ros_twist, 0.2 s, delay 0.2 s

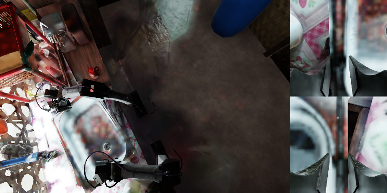R 501 -401 22, 61 20 -76, 22 -97 -9, 35. L 283 126 117, 41 21 -89, 22 -97 -12, 32. Camera 35 6 1054, -11 -22 -97, -90 43 0

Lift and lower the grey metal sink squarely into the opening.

right_twist: {linear: {x: -0.039, y: -0.008, z: 0.001}, angular: {x: 0.02, y: -0.04, z: -0.15}}
right_gripper: {position: 0.000}
left_twist: {linear: {x: 0.061, y: 0.026, z: -0.004}, angular: {x: 0.00, y: -0.10, z: -0.20}}
left_gripper: {position: 0.000}
